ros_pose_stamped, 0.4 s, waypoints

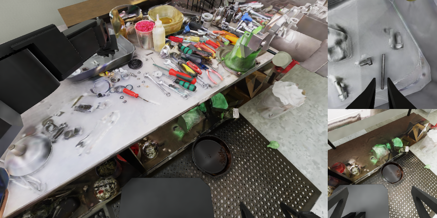R 180 -224 74, 77 -1 -64, -1 -100 0, 99. L 777 271 37, 37 7 -93, 21 -98 1, 18. Base. Camera 216 25 504, 49 -1 -87, 0 -100 1
right_pose: {position: {x: 0.1804, y: -0.2241, z: 0.0744}, orientation: {x: 0.905, y: -0.004, z: 0.425, w: 0.002}}
right_gripper: {position: 0.0992}
left_pose: {position: {x: 0.7766, y: 0.2708, z: 0.0365}, orientation: {x: -0.975, y: -0.107, z: -0.193, w: 0.014}}
left_gripper: {position: 0.0178}
base: {forward: 0.0000, left: 0.0000, turn_left: 0.000}

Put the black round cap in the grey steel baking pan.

right_pose: {position: {x: 0.1805, y: -0.2241, z: 0.0743}, orientation: {x: 0.905, y: -0.005, z: 0.425, w: 0.002}}
right_gripper: {position: 0.0991}
left_pose: {position: {x: 0.7465, y: 0.2223, z: 0.0949}, orientation: {x: -0.950, y: -0.227, z: -0.210, w: 0.044}}
left_gripper: {position: 0.0740}
base: {forward: 0.0000, left: 0.0000, turn_left: 0.005}
